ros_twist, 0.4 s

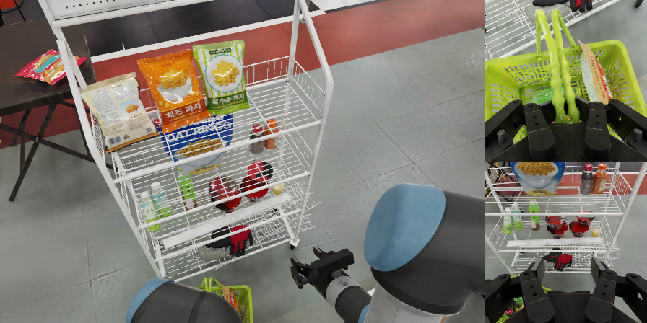R 438 -261 828, 82 0 -58, 0 -100 0, 58. L 548 19 338, 41 -24 -88, -50 -86 0, 0. Camera 160 24 1656, 60 -23 -77, -37 -93 -1

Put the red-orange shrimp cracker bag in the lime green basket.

right_twist: {linear: {x: 0.000, y: 0.000, z: 0.000}, angular: {x: 0.00, y: 0.00, z: 0.00}}
right_gripper: {position: 0.058}
left_twist: {linear: {x: -0.001, y: 0.001, z: -0.033}, angular: {x: 0.00, y: 0.00, z: 0.00}}
left_gripper: {position: 0.000}
